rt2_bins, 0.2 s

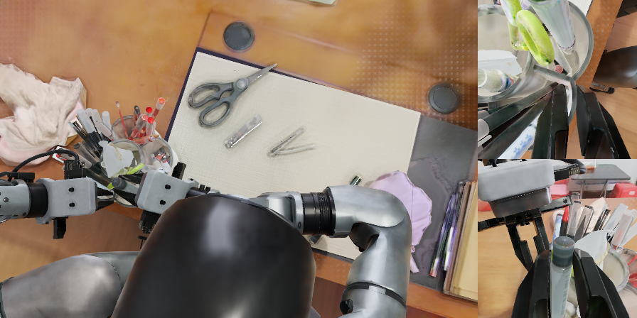R 98 192 146, -6 98 -20, 100 5 -5, 14. L 68 231 81, 26 -56 -79, -92 -38 -4, 7. Camera 103 15 705, 16 5 -99, 33 -94 0

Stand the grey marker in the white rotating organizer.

0 128 128 128 128 128 128 255 128 128 128 128 128 128 237
